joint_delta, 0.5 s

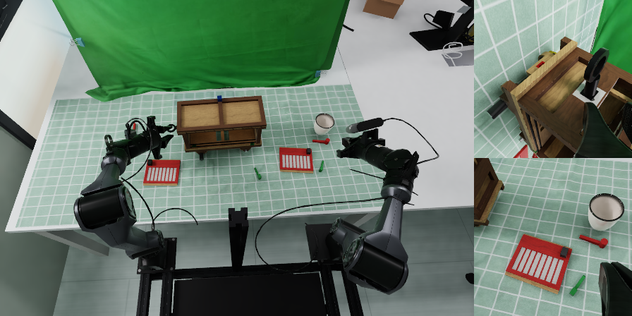R joints -32 54 -41 43 53 -65, 262 -320 236, 72 19 -67, 25 -97 -1, 0. L joints 16 85 -42 -82 39 -1, 374 256 160, 69 -47 -55, 64 3 77, 24. Camera -170 45 951, 48 -3 -88, -5 -100 1

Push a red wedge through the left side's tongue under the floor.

L503494500511503488501
